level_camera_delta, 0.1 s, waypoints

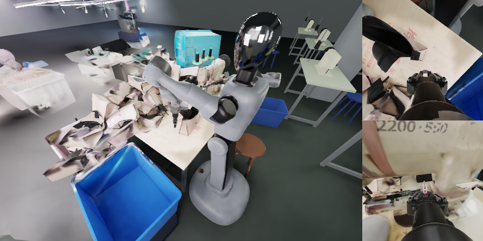R 367 775 1510, -56 50 66, 77 1 64, 19. L -40 815 837, -3 99 10, -3 10 -99, 19. Camera 928, 1 67 74, 100 -1 0

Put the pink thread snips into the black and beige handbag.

R500500500500500500481 L507484513503503500497
